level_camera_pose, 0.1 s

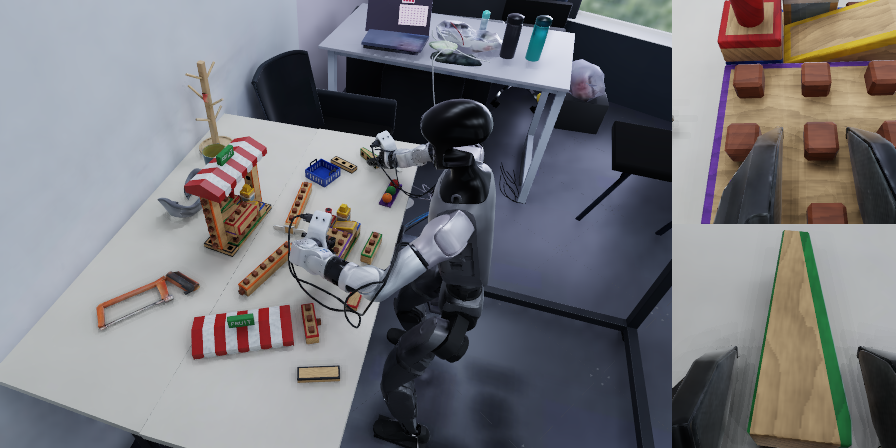R 132 953 1304, -53 51 68, 79 1 61, 49. L -18 897 873, 34 51 79, 92 1 -40, 25. Camera 972, 0 70 72, 100 0 0
R533738576447551568579501561049 L496724468534551579592501460025

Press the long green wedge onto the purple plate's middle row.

R533739577447551568579500562050
